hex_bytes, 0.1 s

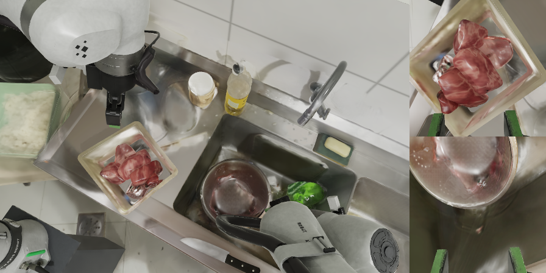R 183 794 68, -28 93 22, 30 30 -90, 51. L -202 590 282, -26 94 -21, -5 21 98, 50. Camera 1176, 0 93 36, 100 0 0

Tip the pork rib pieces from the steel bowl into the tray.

80080080080080080071B800800800800800800728
